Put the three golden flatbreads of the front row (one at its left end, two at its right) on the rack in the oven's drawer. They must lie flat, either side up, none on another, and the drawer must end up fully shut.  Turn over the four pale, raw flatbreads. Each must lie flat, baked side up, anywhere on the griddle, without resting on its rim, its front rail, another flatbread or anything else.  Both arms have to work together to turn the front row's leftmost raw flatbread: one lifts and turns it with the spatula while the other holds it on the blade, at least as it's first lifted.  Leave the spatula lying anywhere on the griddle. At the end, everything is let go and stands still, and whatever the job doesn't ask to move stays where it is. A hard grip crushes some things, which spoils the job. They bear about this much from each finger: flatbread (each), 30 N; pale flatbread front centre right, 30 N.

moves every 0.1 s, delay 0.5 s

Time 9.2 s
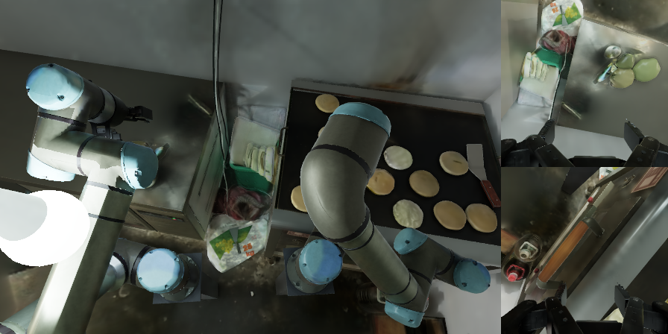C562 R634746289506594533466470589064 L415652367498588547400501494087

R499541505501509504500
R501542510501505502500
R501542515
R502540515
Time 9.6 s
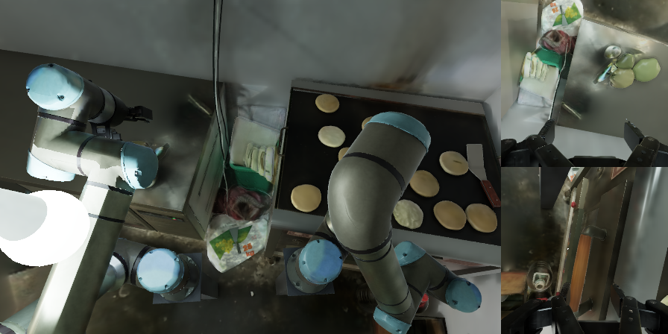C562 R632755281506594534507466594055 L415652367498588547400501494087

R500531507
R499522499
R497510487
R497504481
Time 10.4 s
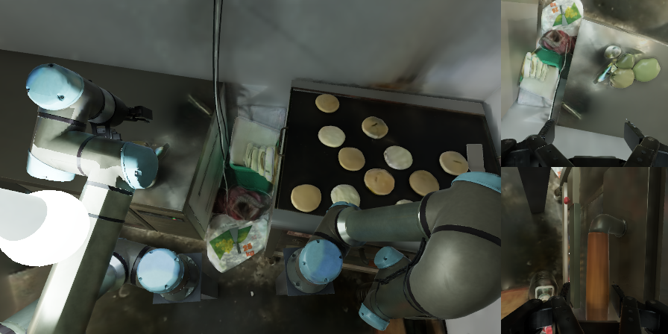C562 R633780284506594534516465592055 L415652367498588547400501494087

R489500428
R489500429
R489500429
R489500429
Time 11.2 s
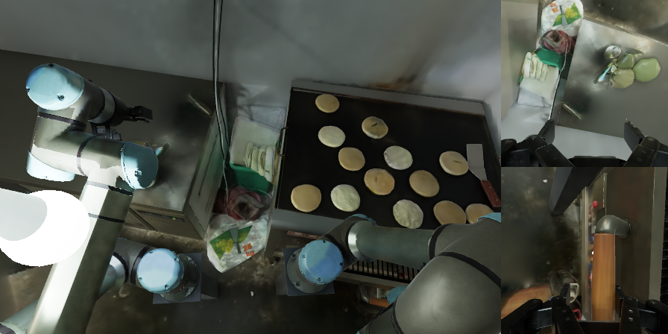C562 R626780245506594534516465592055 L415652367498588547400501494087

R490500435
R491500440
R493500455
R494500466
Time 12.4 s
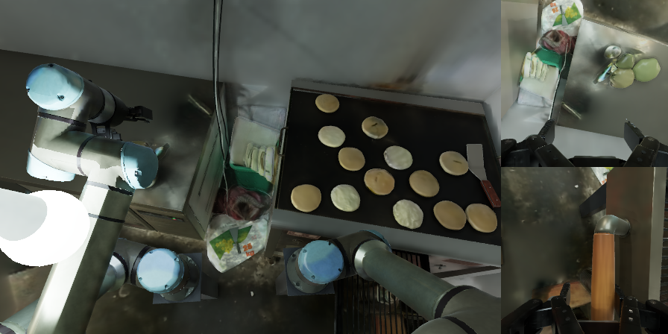C562 R617780193506594534516465592055 L415652367498588547400501494087

R500449490
R515453511499504504500
R529466534498509507500
R542481555499512510500
R543487559499512510500
R545491563500512511494
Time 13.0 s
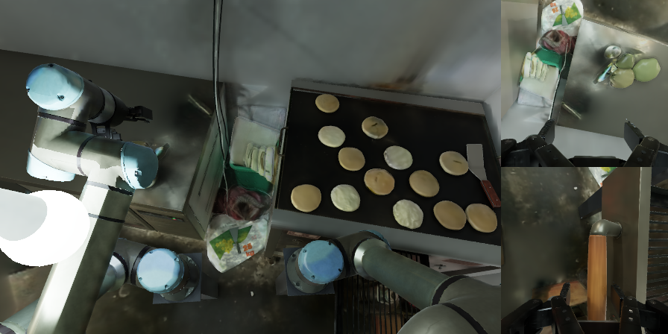C562 R617768191506594535517465592055 L415652367498588547400501494087

R545490563500513511494
R545490563501513510494
R546490562501513510500
R545490562502512510500
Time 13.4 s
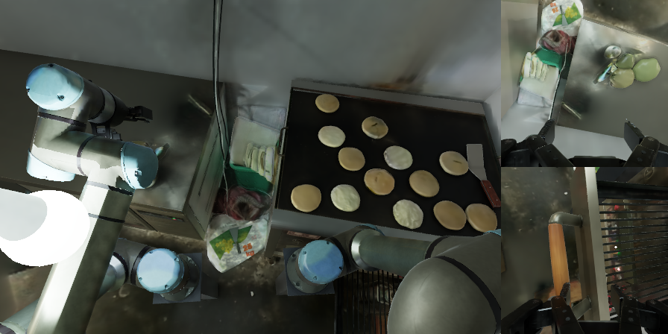C562 R629759206500594533532468589055 L415652367498588547400501494087

R545490562502513510500
R545491563503513510500
R545491564503513510500
R545491563504512510500
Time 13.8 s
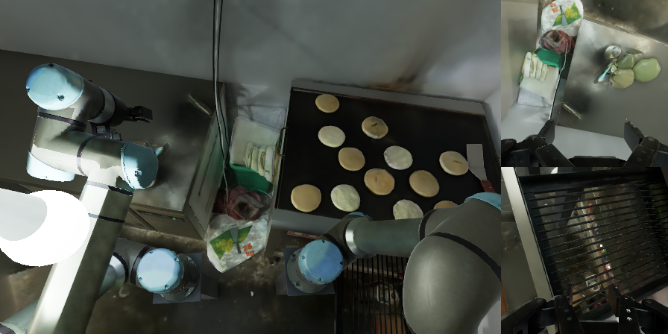C562 R646755229493594535550473582049 L415652367498588547400501494087

R545491563505512509500
R546491563505513509500
R545491564505513509500
R545491564506513509500
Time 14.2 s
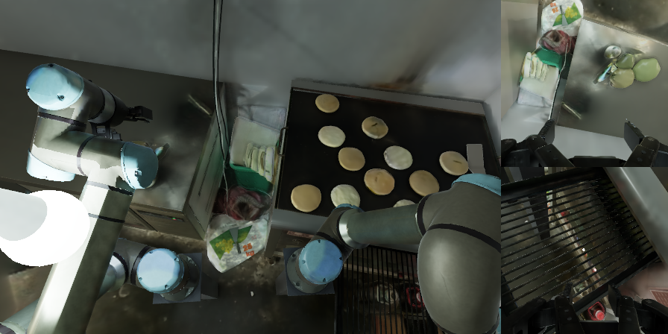C562 R663752252487591540566478572049 L415652367498588547400501494087

R545491564506512509500
R545491564507513508500
R545491564507513508500
R544491563508513508500
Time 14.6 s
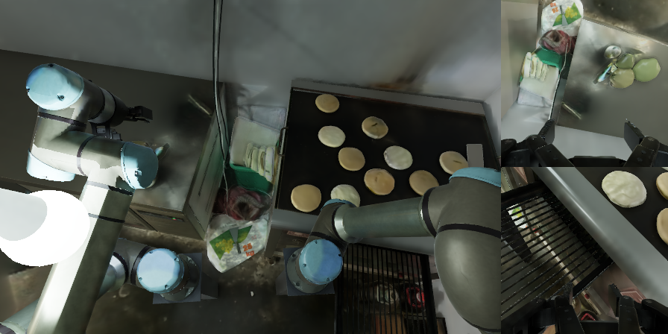C562 R680748275483586547579483559049 L415652367498588547400501494087

R545491563507512508500
R545491564508512507500
R545491564508513507500
R545492564509513506500
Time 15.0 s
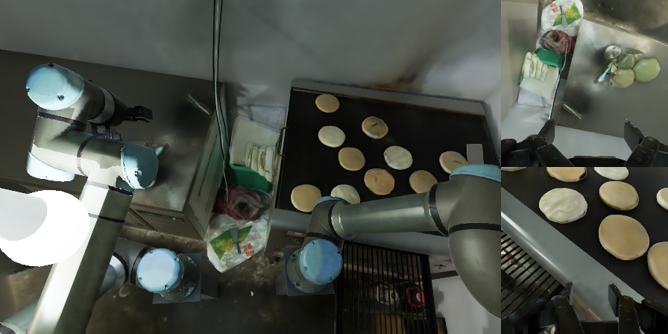C562 R697745298484580558589487543049 L415652367498588547400501494087

R545493564508513506500
R545496564509512505500
R545499564509512505500
R541506557509511504500
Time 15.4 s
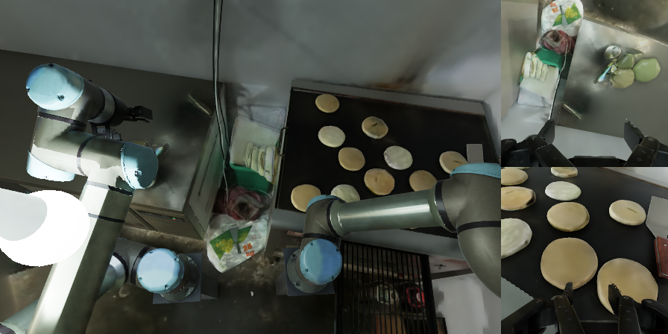C562 R715741321487572568596492527049 L415652367498588547400501494087

R537510552508510504500
R526511537506508503500
R519509529504506502500
R509505514502503501500
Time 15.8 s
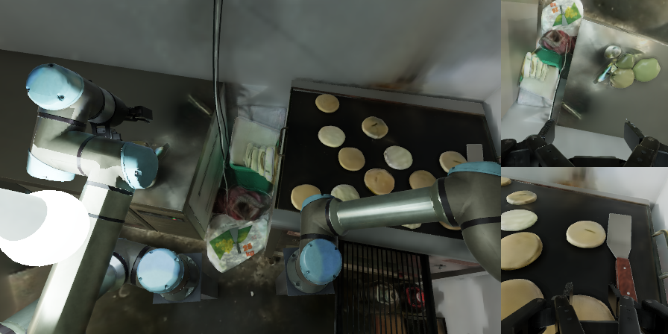C562 R732739343494563577599497511049 L415652367498588547400501494087

R504502507
hold
hold
hold
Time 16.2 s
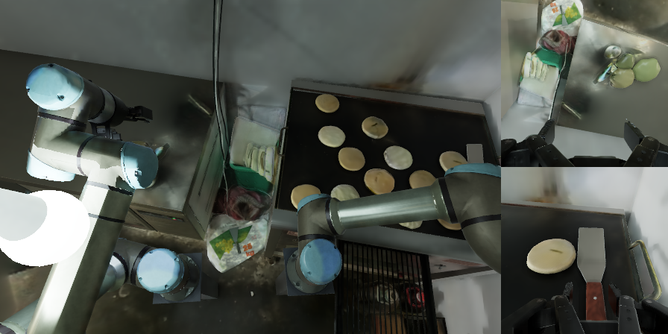C562 R743743358501557582600500499049 L415652367498588547400501494087

R500504507504500500500
R501509514508499500500
R501517517510499500500
R501520516509499500500
R500522509505500500500
R500521504
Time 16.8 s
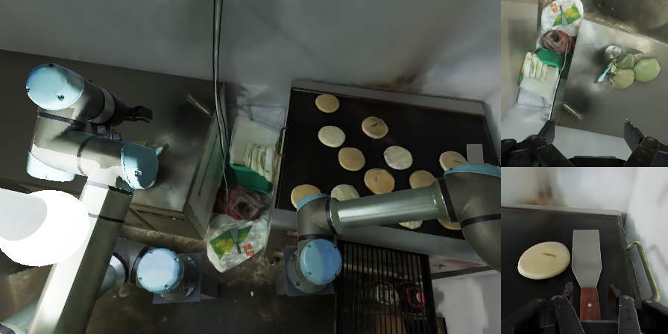C562 R744743360501555583600501498049 L415652367498588547400501494087

R500514501
R500507501
hold
hold
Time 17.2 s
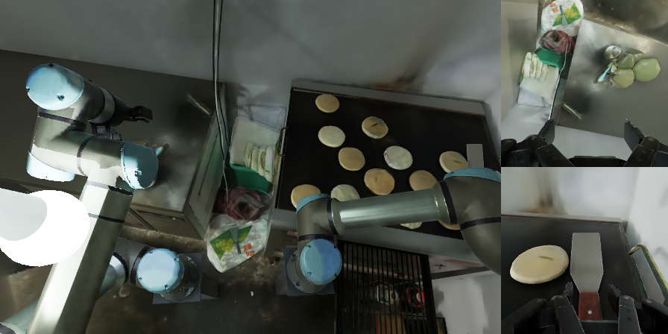C562 R745750366500545589600501499049 L415652367498588547400501494087

hold
R499501500
R500502500
R500503500
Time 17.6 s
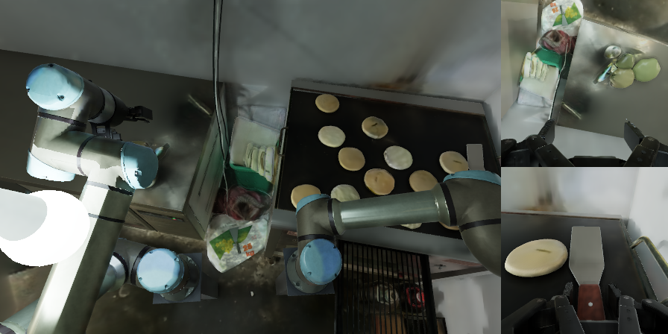C562 R745754366500546589600501499049 L415652367498588547400501494087

R500503500
R500502500
R500502500
R500503500
R500504500
R500500500
hold
R499499500
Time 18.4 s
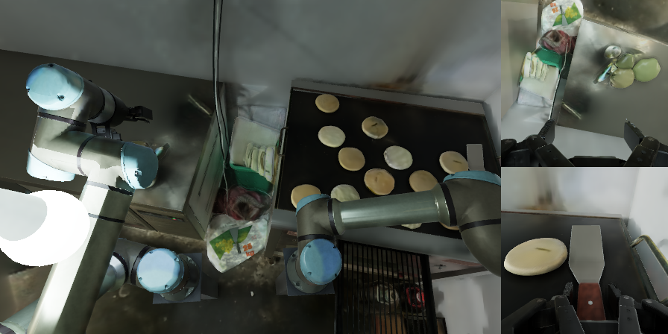C562 R745755366501545589600500499049 L415652367498588547400501494087

R500498500
R500497500
R501497500
R501497500
R501497500
R500498500
R500498500
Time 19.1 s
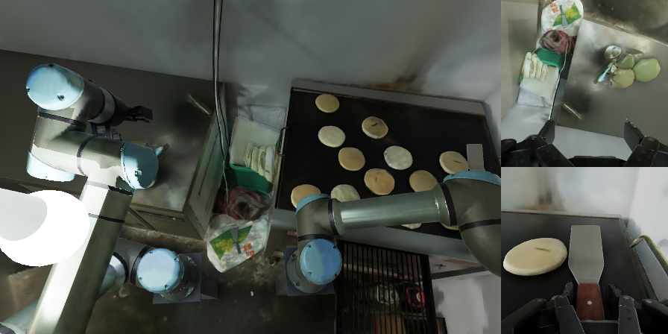C562 R745755366500545589600501499049 L415652367498588547400501494087

R499496500505500499491
R498495501509500499491
R499496500508500499460
R500501499503500500461
R500502498500500500462
R500502498500500500473
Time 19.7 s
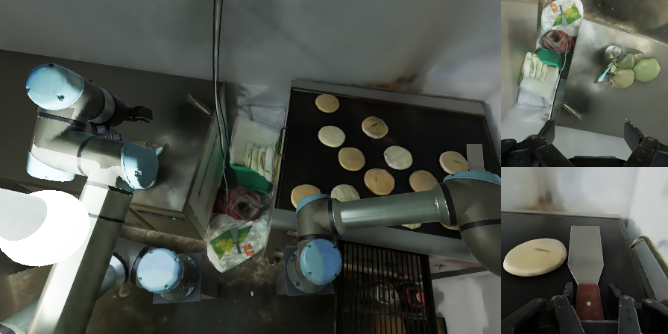C562 R745754366500545590600501499048 L415652367498588547400501494087

R500502498500501500473
R500502498500501500473
R500491499
R499480499
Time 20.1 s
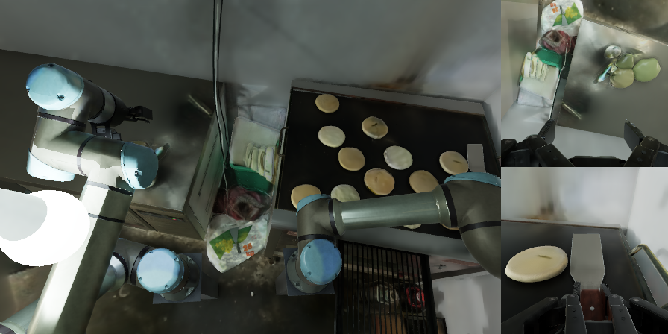C562 R745752367501538592600499499028 L415652367498588547400501494087

R485472495499496500490
R471471491498493500490
R452476485496488499490
R443481483494486499490
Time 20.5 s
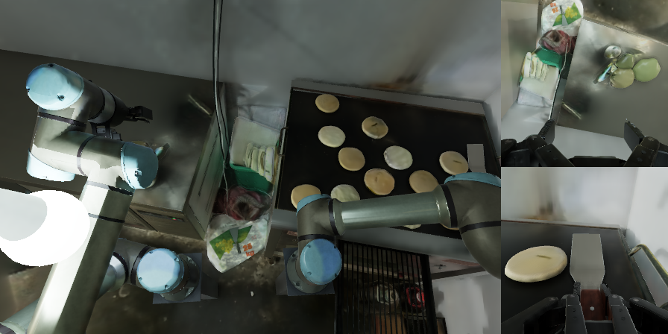C562 R745752366501538592600499499028 L415652367498588547400501494087

R435487482493483498490
R434489482493483498490
R433491482494482497490
R433492482494482497490
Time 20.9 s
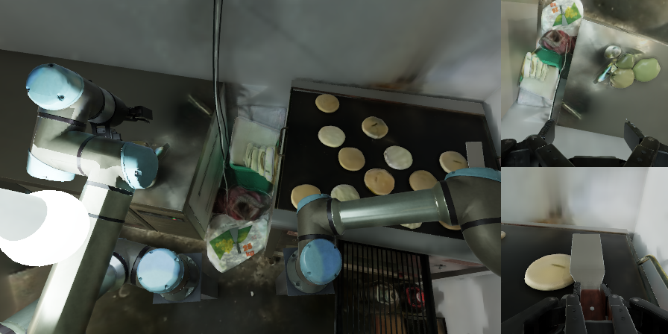C562 R735743364494541591600500506028 L415652367498588547400501494087

R434492483494481497490
R434492484493481497490
R434492486493481496490
R434492487493480495490
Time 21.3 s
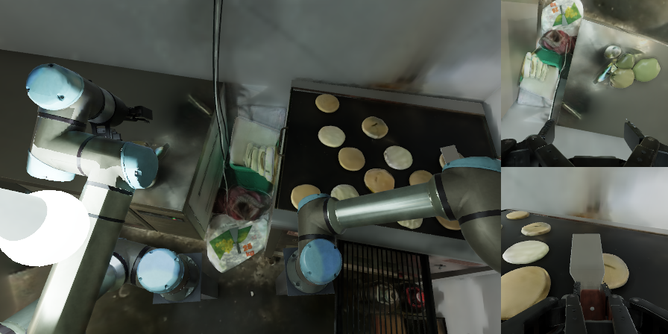C562 R711739357475549584596500528028 L415652367498588547400501494087

R434491487494479494490
R434491488494478494490
R433491489494478494490
R433491490494477493490
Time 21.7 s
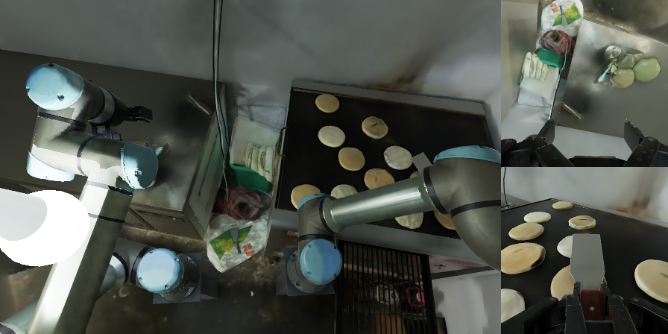C562 R686737351458557571586500551028 L415652367498588547400501494087

R432490491494475492490
R432490492495473491490
R432490495495471490490
R433490496496471489490
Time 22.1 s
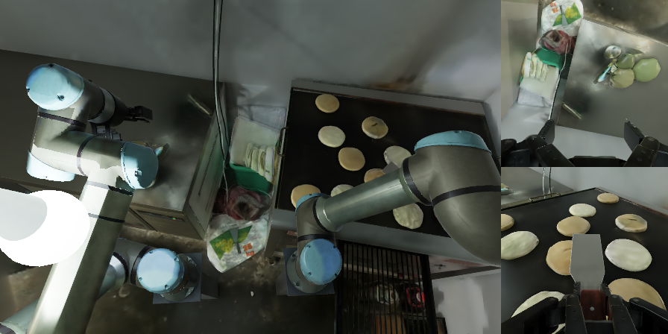C562 R661734347446565553569500572028 L415652367498588547400501494087

R444491499497474489490
R453493500498477491490
R468496502499483493490
R476497502500487495490
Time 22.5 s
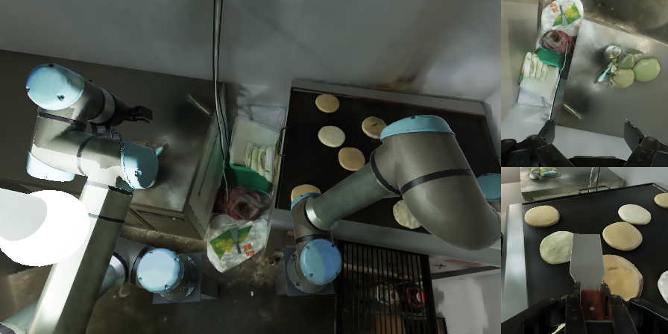C562 R636731344439574528541500591028 L415652367498588547400501494087

R489498501500494497490
R495499501
hold
hold
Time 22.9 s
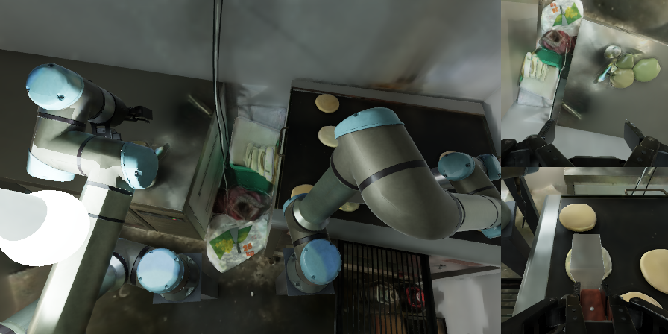C562 R617728344443582507512500599028 L415652367498588547400501494087

hold
hold
R496496501500500496490
R492493501500500492490
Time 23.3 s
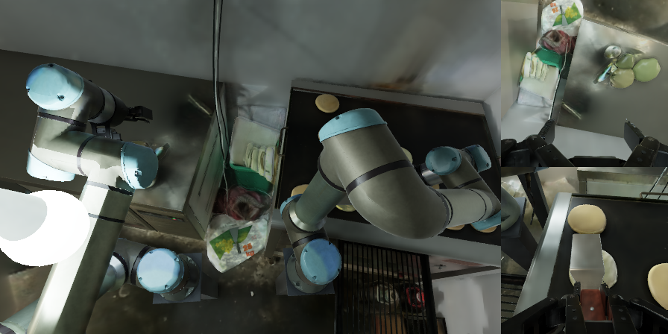C562 R615728344445584504507500600028 L415652367498588547400501494087

R485488501499500486490
R480486501498500482490
R480497501499500484490
R484510501499500487490
R483523501500500499490
R478524501500500506490
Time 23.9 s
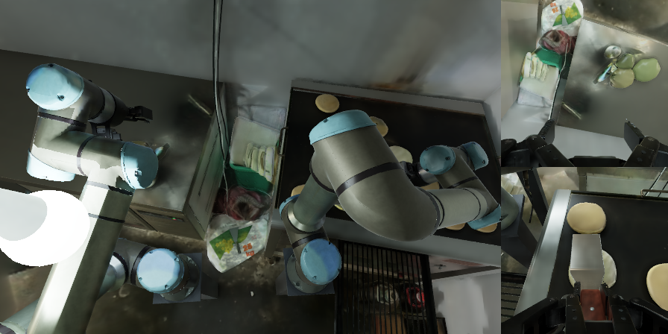C562 R612726345453588503507500600028 L415652367498588547400501494087

R472525501501500514490
R469523501501500516490
R467521502501500516490
R467518502501500514490
